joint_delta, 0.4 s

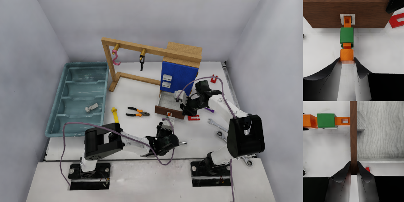R joints 9 86 55 -40 -35 -59, 284 -188 91, 17 60 -78, 96 -27 0, 10. L joints -79 112 55 18 -57 -34, 210 -88 63, 90 -26 -34, -28 -96 0, 23. Camera -167 10 942, 53 -2 -85, -2 -100 1

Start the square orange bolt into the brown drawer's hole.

R500500500501500500490 L518512513519514521477
